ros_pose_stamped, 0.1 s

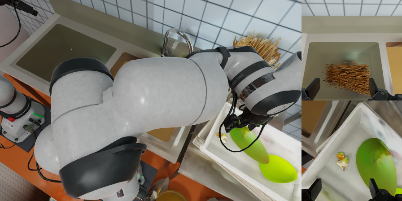R 312 -633 536, -15 1 -99, 56 -82 -9, 89. L 348 360 651, 48 -2 -88, -1 -100 2, 90. Camera -29 -447 1208, 39 21 -90, 47 -88 0
right_pose: {position: {x: 0.3125, y: -0.6328, z: 0.5363}, orientation: {x: -0.952, y: -0.297, z: 0.069, w: 0.026}}
right_gripper: {position: 0.0891}
left_pose: {position: {x: 0.3483, y: 0.3604, z: 0.6514}, orientation: {x: 0.969, y: -0.001, z: 0.247, w: 0.009}}
left_gripper: {position: 0.0896}

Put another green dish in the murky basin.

right_pose: {position: {x: 0.3224, y: -0.6896, z: 0.5315}, orientation: {x: -0.920, y: -0.384, z: 0.065, w: 0.041}}
right_gripper: {position: 0.0893}
